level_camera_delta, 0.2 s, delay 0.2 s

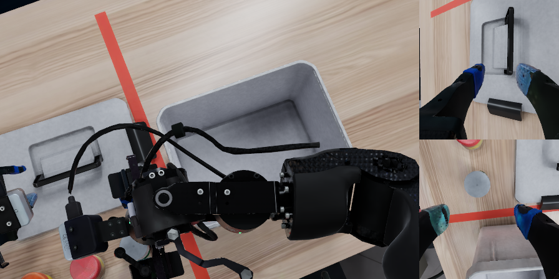R -96 698 64, -26 96 -5, -28 -3 96, 69. L -257 721 135, 46 69 56, 30 48 -83, 35. Camera 817, 0 96 26, 100 0 0

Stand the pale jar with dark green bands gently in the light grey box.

R497510492498500498501 L498503497499500501501
